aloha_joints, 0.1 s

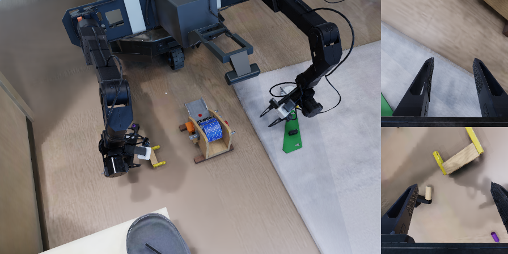R joints -15 92 -56 -7 45 -62, 269 -310 108, -11 52 -85, 75 -51 -41, 92. L joints -1 103 -68 -18 -46 58, 326 204 92, 1 -73 -68, -86 -35 37, 45. Camera 806 -337 1129, -47 20 -86, 39 92 0
[-0.017, 1.803, -1.187, -0.306, -0.809, 1.008, 0.48, -0.254, 1.603, -0.986, -0.122, 0.786, -1.081, 0.99]

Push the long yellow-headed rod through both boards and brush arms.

[0.028, 1.764, -1.342, -0.009, -0.676, 0.861, 0.49, -0.142, 1.523, -1.031, 0.034, 0.510, -0.838, 1.00]
